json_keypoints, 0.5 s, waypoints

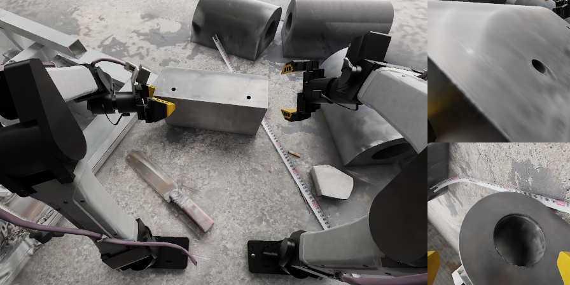R 416 -181 140, 54 50 -68, -74 -11 -67, 94. L 395 162 118, 32 -89 -31, -77 -44 46, 94. Camera 57 4 559, 42 3 -91, 4 -100 -2
{"right": {"points": [351.6, -240.1, 221.3, 458.5, -174.3, 177.8, 374.4, -186.8, 101.8]}, "left": {"points": [356.5, 268.9, 154.6, 351.2, 136.6, 143.9, 439.2, 186.5, 91.3]}}

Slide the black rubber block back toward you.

{"right": {"points": [351.7, -240.0, 221.1, 458.5, -174.3, 177.4, 374.6, -186.8, 101.6]}, "left": {"points": [332.7, 243.5, 156.1, 323.7, 111.0, 158.7, 409.2, 153.0, 96.0]}}
